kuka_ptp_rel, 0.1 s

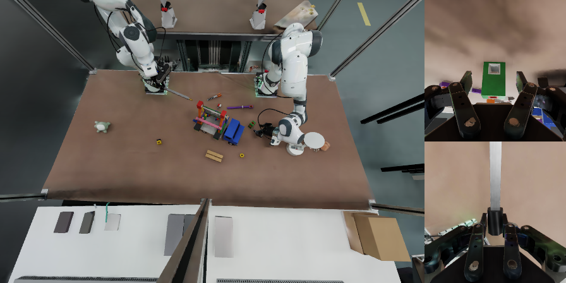R joints 39 -48 -1 -159 1 112 -27, 232 -336 291, -2 2 -100, 91 -42 -3, 24. L joints -35 36 35 -117 -51 99 -15, 423 385 48, -51 -48 -72, 71 -70 -3, 62. Camera 877 25 1053, -31 0 -95, -2 100 0

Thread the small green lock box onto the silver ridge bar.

R: PTP_REL {A1 0.11, A2 -0.07, A3 -0.14, A4 -0.05, A5 -0.22, A6 0.03, A7 -0.11}
R: GRIP(0.0)
L: PTP_REL {A1 -0.05, A2 -0.13, A3 -0.07, A4 -0.19, A5 0.00, A6 0.21, A7 -0.05}
